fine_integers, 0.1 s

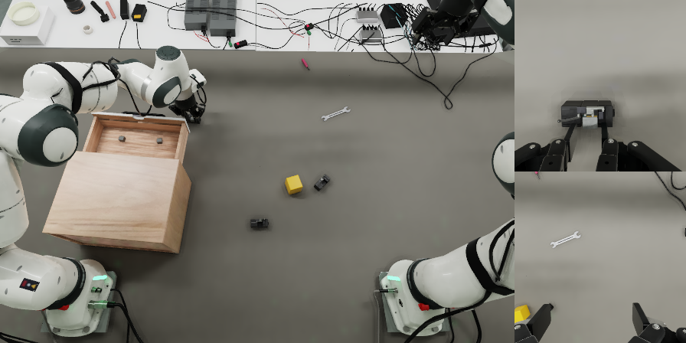R 611 -509 429, -3 3 -100, 4 -100 -3, 89. L 610 233 41, 0 0 -100, -10 -100 0, 30. Camera -54 -17 1074, 39 -1 -92, 0 -100 1
61114,-50872,42941,-31085,-673,482,8900,60961,23289,4145,-31367,1496,-73,3045

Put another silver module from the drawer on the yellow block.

61114,-50871,42946,-31085,-674,481,8900,60512,23374,5649,-31374,1513,-65,3090
